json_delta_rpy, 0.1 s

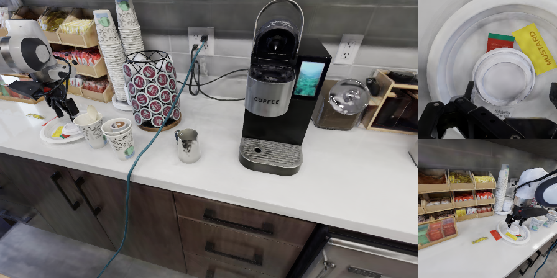R 571 166 49, -1 1 -100, 18 98 1, 88. Camera 78 -567 478, 76 24 -61, 29 -96 0

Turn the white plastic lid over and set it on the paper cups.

{"arm": {"position": {"x": 0.0, "y": -0.6, "z": -5.9}}}
